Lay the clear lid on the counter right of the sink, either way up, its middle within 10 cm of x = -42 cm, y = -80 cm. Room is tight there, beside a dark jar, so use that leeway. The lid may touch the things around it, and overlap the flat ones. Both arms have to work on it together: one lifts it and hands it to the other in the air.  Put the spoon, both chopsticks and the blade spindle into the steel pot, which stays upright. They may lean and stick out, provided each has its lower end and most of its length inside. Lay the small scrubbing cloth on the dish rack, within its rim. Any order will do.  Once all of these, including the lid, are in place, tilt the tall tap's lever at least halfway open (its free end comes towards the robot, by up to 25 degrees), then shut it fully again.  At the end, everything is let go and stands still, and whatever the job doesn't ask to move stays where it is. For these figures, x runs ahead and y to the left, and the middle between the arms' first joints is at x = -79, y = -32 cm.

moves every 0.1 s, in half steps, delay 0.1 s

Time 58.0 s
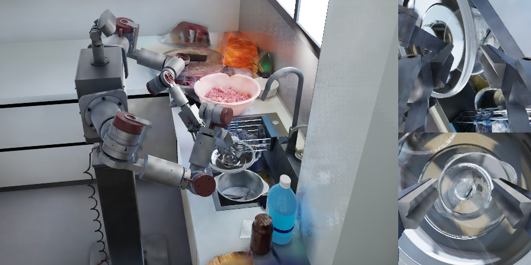C535 R533785615532587537580496440062e495749537 L513782627552577464436563543032e478722721

hold
L494492502
L490486506
L480470517
L471456528
R498500489e486514505 L474456558494494508500
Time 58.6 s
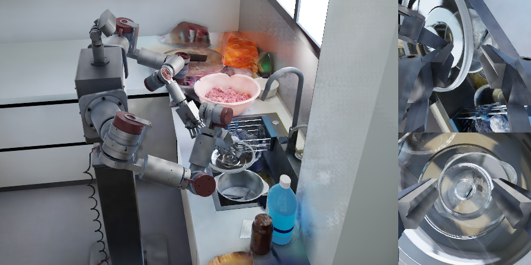C535 R533785615532587537580496440062e495749537 L510779628552577464436563543032e478721721

R495500476e482518497 L477462586491490514500
R488502450501498502490 L482470601490488516500
R487500424 L483474602490486519500
R486504393500498503490 L489478587492488515500
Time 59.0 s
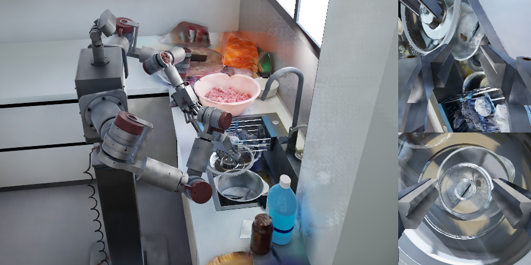C535 R531784608531587538581496441062e492753532 L504769646547580462427559534032e480720736

R482504377500496503490 L493482570494490511500
R482504370500496503490 L494490548495492507500
R480504368 L497494530497496505500
R479506367500498503490 L499498514
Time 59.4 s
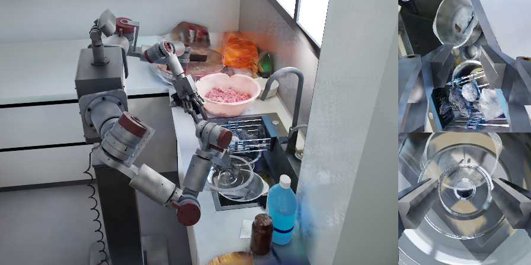C535 R528784587529587539583498444062e489755514 L502766659544581461421555527032e479720748

R477506368500496503490 L502500506e496516495
R476504367500496503490 Le496518490
R476504367
R473506369498498504490
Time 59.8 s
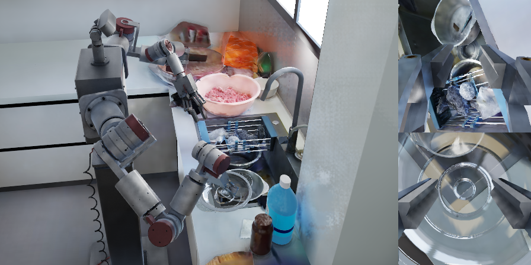C535 R523784557527587542585499448062e474752486 L502766661542582461420554526033e478723749

R472506371498496504490
R478532408
R481562445497502505490e422496472 Le496514490
R487562477e447506491 Le497516487
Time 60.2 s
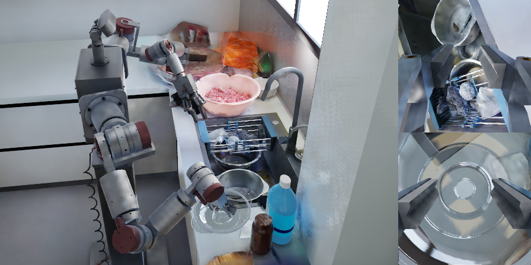C535 R520787534525587542587499450062e456746469 L502765661542582461420554526033e478723749

R493554492
R497538500
R497526500
R497512500501500502521
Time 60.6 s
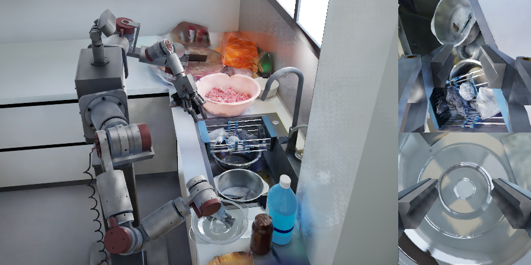C535 R519797533524588541587500450062e449748469 L502766660542582461420553526033e478724748

R497504500501500502521
R498500501500500500518
hold
hold
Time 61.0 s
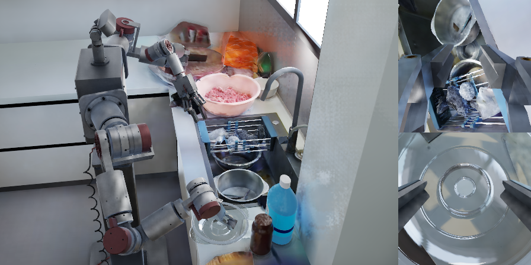C535 R519798532524588541586500450081e448749469 L502766660542582461420553526033e478725748

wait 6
R498490494
R495478488
R488450481502500499500
R485426476502502499500
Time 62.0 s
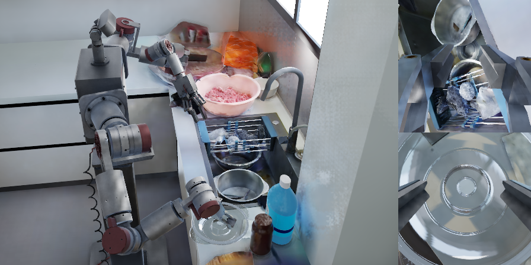C535 R518794532524587542586501449081e448748469 L502766660542582461420554526033e478725748

R511436528511514498494
R541450583523524496494
R551458610526524493489
R556462616526524493492
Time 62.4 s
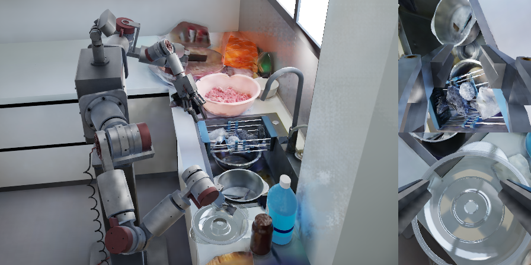C535 R522782540531582548578506438075e453747470 L502766660542582461420554526033e478725748

R559464619527526492489
R559464619527526492493
R556464618527526492489
R556464618529526493492
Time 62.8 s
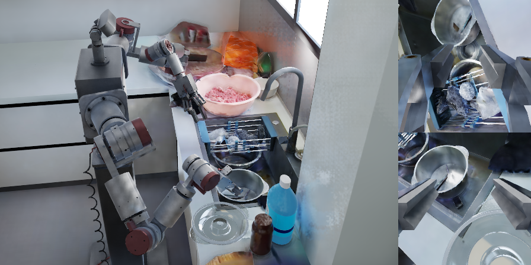C535 R534775564545571554564517425063e462758484 L502766661542582461420554526033e478725748

R559470619530528492491
R562474619532532494495
R565482616534534494495
R568486616539536493500
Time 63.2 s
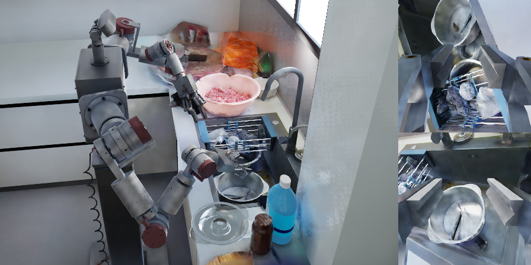C535 R548770588563555555545532417053e463768507 L502766661542582461420554526033e478725748

R569496612542540493500
R569500609543542494500
R568504608543542494500e440498643
R569502609542542493500e453474650
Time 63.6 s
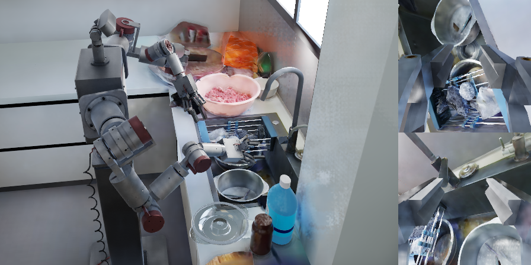C535 R565770610582535545520557420051e452773534 L502766661542582461420554526033e478725748

R565496592523524493491
R559494579509506498491
R551494543504504499491
R531490526502500499495
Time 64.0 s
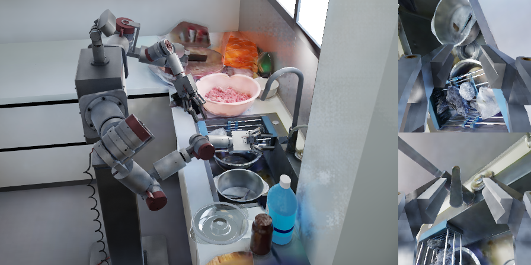C535 R579771627590526536509569428043e451767555 L502766661542582461420554526033e478725748

R513494512e532498491
R505496503e522502486
R503498497
hold
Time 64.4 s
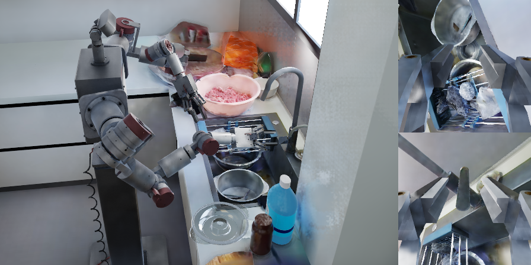C535 R581770630589526537510570429040e456766556 L502766661542582461420554526033e478725748

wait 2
R510502502
R521504506
R543504513
R562504520
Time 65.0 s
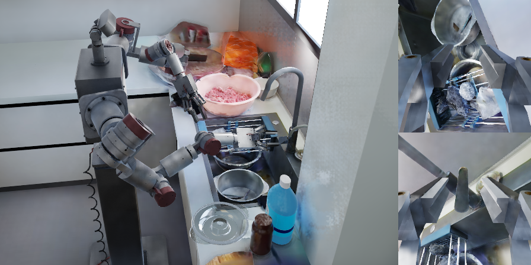C535 R583771631589526537510569428040e457765557 L502766661542582461420554526033e478725748

R560500519e565474501
R553500518e558474500
R540500510
R526500509
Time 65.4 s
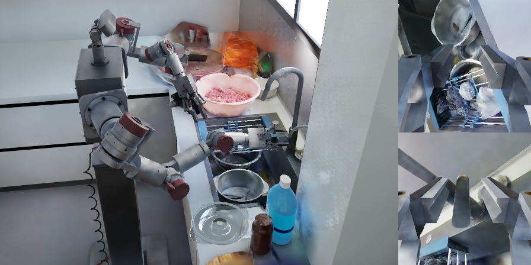C535 R595773635589526537509569428040e469760558 L502766661542582461420554526033e478725748

R512500505499500498495
R504496502499500498495
R501498502500500500493
R500500500500500500493
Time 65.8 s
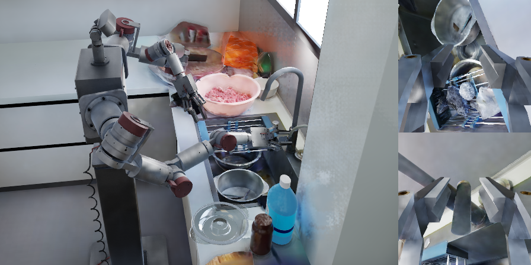C535 R598773636589526537510568428035e472758559 L502766661542582461420554526033e478725748

R500500500502500499493
R500500500502500499493
R500500500500500500493
R500500500500500500493
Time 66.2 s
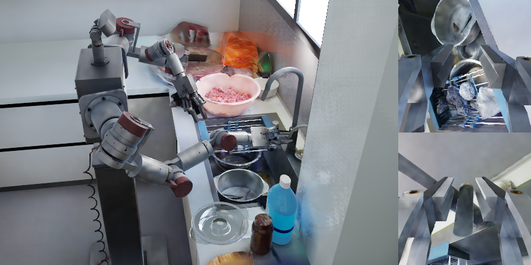C535 R598772636590525537510569428025e472758559 L502766661542582461420554526033e478725748

R500500500500500500493
R500500500500500500493
R500500500500500500493
R500500500500500500493
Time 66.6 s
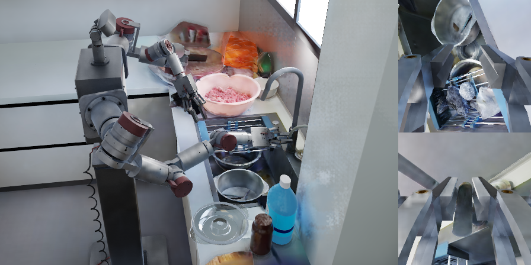C535 R598772636590525537510569428018e472758559 L502766661542582461420554526033e478725748

R500500500500500500495
R500500500500500500495
R500500500500500500507
hold
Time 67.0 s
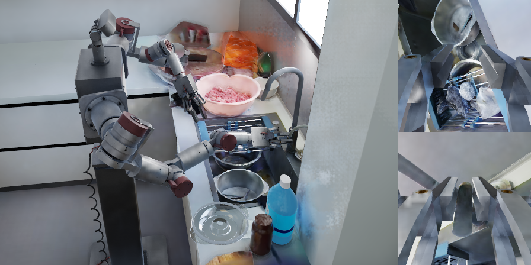C535 R598772636590525537510569428018e472758559 L502766661542582461420554526033e478725748

hold
hold
R493500501500504497500
R489502502500506494500
R483506505501508492500
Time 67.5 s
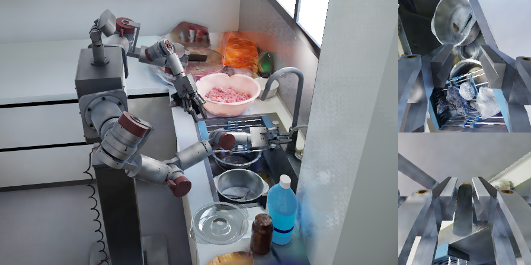C535 R597773636591524535510569428018e470758561 L502766661542582461420554526033e478725748

R480506504501508492500
R478508506498508491500e482504510
R480508504499508490500e493502504
R484504503495506488500
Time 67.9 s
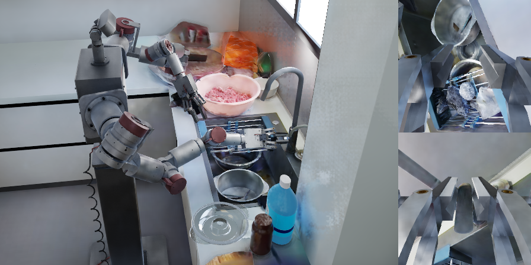C535 R594773636594517529509571430018e465758564 L502766661542582461420554526033e478725748

R486504505496506493500
R493502504496504495500
Re507500496
Re508502493
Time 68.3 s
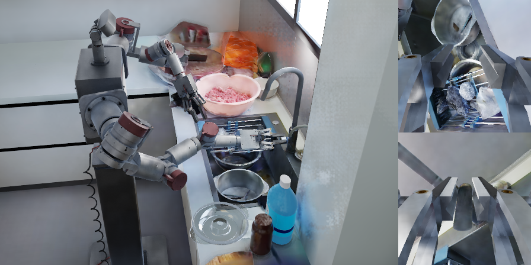C535 R591774637596513525509569429018e464758566 L502766661542582461420554526033e478725748

hold
hold
hold
R506498498500496503500
R511496498500494506500
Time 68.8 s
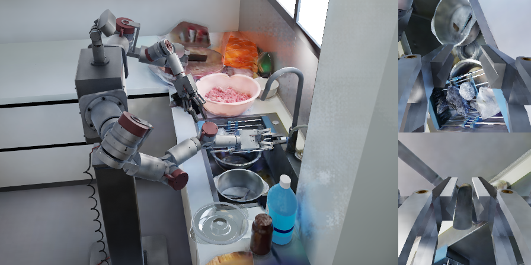C535 R591774637596513525509569428018e465758565 L502766661542582461420554526033e478725748

R514498495502494509500
R516496497501492510500
R517496495504492510500e535504467
R519496497504492510500e544502462
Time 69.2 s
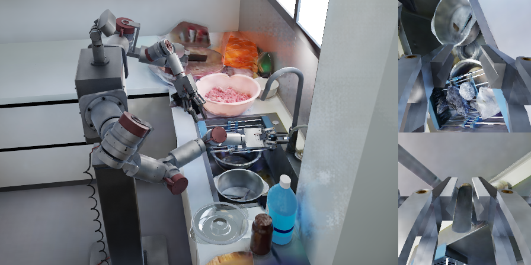C535 R594773636594519530510567427018e466759563 L502766661542582461420554526033e478725748

R522494494499492508500
R520494496502494509500
R519496497
R517498498
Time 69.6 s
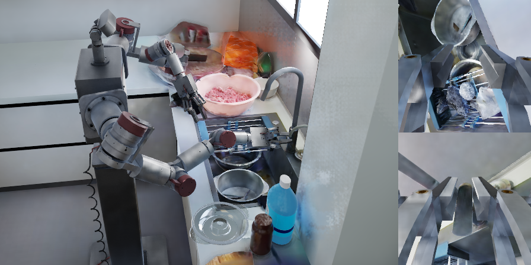C535 R598773636590525536510569428018e474758557 L502766661542582461420554526033e478725748

R513500502
R511500501
R500500500
R500500500
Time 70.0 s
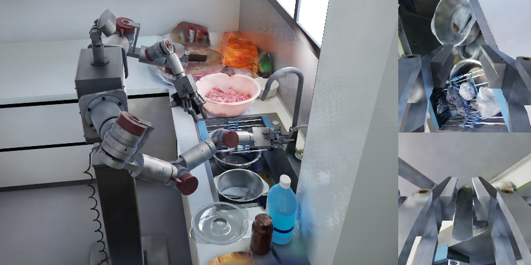C535 R600773637590525536510569428018e476757557 L502766661542582461420554526033e478725748

hold
hold
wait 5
R503500500
R507500502
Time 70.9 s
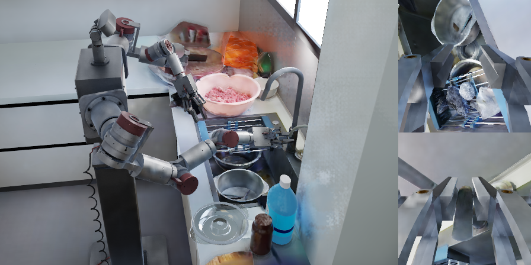C535 R600773637590525536510569428018e476757557 L502766661542582461420554526033e478725748

R510500502
R511500501
R500500500
R500500500
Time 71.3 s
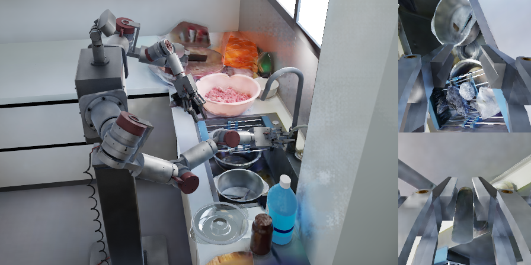C535 R601773637590525536510569428018e477756558 L502766661542582461420554526033e478725748

hold
hold
hold
R500500500500500500522
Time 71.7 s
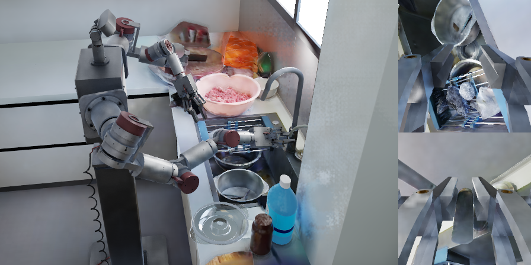C535 R601773637590525536510569428017e477756558 L502766661542582461420554526033e478725748

R500500500500500500522
R500500500500500500513
hold
hold
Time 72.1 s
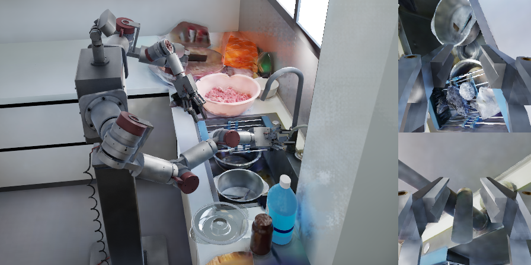C535 R601773637590525536510569428038e477756558 L502766661542582461420554526033e478725748

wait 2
R489498496
R478496493
R456494486
R436492479
